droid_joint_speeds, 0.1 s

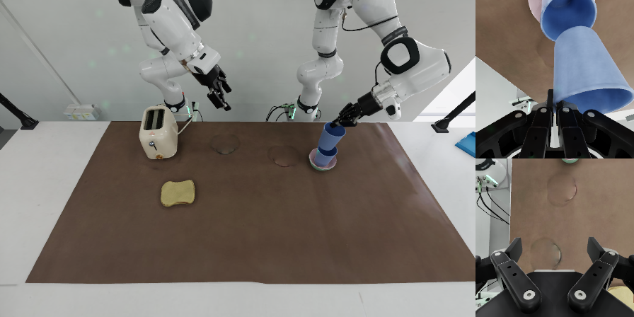R joints 24 -16 3 -116 31 109 -68, 406 -60 332, -8 50 -86, 99 -2 -11, 87. L joints 16 -18 -6 -130 -34 94 -48, 414 356 226, -10 -58 -81, 95 -31 10, 5. Camera 993 -35 790, -59 1 -81, 0 100 1

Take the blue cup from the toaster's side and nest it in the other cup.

[0.00, 0.01, 0.00, 0.00, 0.00, 0.00, 0.00, 0.00, 0.00, 0.08, 0.01, 0.07, 0.04, -0.06, 0.03, 1.00]
